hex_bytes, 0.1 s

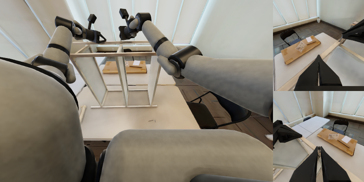R -111 115 665, -62 34 70, 76 5 65, 9. L -236 138 668, 59 40 70, 76 1 -65, 0. Base. Camera 688, 0 71 70, 100 0 0

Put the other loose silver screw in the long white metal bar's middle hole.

7F88048027FE7FD809FFF800800800800800800FFF800800800
